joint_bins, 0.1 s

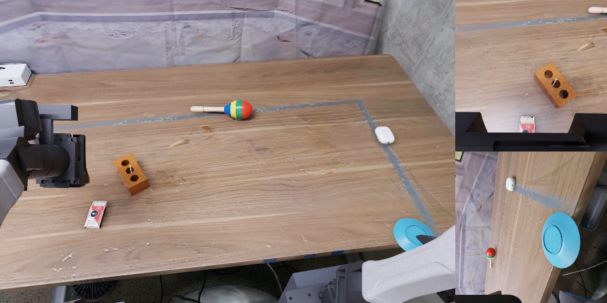R joints -115 107 56 -79 -56 -58, 47 -435 70, 90 -1 -43, -42 -21 -88, 74. L joints 3 67 55 -40 9 10, 286 250 141, 61 -12 -78, -17 -98 1, 32. Camera -128 2 699, 62 -11 -78, -16 -99 1

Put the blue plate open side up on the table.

119 139 122 139 119 138 253 128 128 128 128 128 128 110
